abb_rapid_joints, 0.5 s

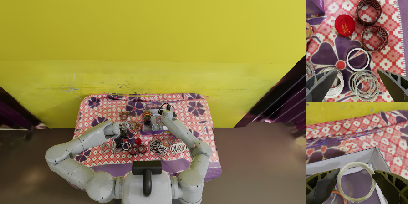R joints -38 -60 31 -82 102 28 -67, 604 -162 88, 63 -13 -76, -21 -98 -1, 63. L joints 1 -26 17 -112 -23 39 -56, 347 187 75, 0 -21 -98, -100 1 0, 73. Camera -99 -5 1279, 56 -2 -83, -1 -100 3
T_ROB_R: MoveAbsJ [-38.2,-60.4,30.8,-82.3,101.7,28.3,-66.9], vmax, fine, tool0;
T_ROB_R: g_MoveTo 63.4;
T_ROB_L: MoveAbsJ [1.4,-25.6,17.2,-112.2,-23.2,39.4,-55.7], vmax, fine, tool0;
T_ROB_L: g_MoveTo 72.5;

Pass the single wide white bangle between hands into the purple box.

T_ROB_R: MoveAbsJ [-41.0,-63.7,28.5,-74.0,96.7,24.2,-60.4], vmax, fine, tool0;
T_ROB_R: g_MoveTo 75.6;
T_ROB_L: MoveAbsJ [1.4,-25.6,17.2,-112.3,-23.2,39.5,-55.7], vmax, fine, tool0;
T_ROB_L: g_MoveTo 73.5;
